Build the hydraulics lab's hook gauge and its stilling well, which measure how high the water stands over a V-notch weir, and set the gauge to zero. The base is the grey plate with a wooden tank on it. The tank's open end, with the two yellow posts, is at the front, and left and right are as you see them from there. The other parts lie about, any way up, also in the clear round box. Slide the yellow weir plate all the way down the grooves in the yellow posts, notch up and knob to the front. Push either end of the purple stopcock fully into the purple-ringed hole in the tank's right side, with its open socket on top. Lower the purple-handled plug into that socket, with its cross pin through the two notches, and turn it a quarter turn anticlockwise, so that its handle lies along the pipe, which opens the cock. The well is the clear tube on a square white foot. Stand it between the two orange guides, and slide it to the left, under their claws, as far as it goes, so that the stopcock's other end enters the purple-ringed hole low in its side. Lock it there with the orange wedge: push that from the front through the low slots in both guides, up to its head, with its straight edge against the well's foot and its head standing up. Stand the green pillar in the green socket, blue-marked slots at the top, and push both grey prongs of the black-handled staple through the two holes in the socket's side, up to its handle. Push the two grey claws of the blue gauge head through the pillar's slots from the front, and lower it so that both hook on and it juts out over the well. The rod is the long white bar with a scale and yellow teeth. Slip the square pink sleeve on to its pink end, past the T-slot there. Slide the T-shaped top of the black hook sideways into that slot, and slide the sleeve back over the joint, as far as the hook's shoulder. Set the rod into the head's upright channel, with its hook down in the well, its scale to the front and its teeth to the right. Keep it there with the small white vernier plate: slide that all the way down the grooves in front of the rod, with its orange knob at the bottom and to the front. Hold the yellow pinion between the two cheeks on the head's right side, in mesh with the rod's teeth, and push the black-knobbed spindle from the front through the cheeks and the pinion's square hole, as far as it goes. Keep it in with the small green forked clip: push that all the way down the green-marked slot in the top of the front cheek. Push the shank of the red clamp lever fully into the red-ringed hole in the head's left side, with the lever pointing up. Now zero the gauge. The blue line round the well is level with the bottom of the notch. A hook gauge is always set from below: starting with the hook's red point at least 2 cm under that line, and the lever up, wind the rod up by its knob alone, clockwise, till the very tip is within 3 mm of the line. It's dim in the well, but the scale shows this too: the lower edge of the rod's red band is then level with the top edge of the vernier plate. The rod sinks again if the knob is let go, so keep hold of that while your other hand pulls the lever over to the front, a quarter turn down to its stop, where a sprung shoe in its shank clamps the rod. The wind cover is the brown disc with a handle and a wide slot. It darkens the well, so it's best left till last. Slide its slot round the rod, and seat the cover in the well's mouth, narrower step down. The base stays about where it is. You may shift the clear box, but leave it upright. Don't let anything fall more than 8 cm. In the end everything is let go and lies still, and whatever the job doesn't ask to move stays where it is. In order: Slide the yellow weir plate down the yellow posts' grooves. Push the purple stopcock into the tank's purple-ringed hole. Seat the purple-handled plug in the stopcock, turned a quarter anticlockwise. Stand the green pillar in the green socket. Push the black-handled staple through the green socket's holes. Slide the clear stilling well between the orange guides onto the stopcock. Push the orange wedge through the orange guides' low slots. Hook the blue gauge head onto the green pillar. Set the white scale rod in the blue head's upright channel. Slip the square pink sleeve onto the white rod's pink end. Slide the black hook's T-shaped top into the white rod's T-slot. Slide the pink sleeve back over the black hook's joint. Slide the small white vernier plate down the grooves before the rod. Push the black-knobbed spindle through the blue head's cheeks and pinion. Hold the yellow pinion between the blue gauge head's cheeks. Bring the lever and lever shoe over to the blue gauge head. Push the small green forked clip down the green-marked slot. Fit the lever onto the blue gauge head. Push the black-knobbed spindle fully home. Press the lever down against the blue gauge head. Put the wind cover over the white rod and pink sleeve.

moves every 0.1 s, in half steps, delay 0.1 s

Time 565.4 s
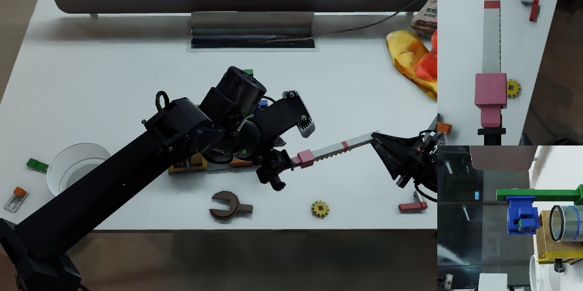C559 R571654347425506566504600496014 L530648335570569519532494405041

L500498500
hold
hold
L518516506
L531530509
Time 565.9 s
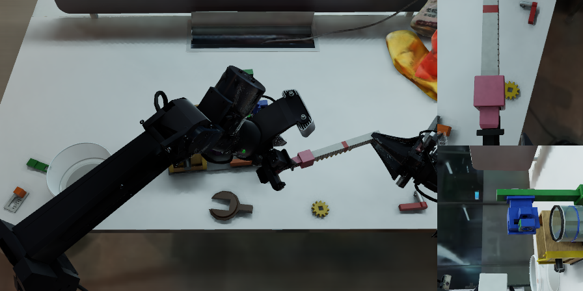C559 R571654347425506566504600496014 L530647335571568519531493405041

L534534510
L529532509
L523526511
L521522509
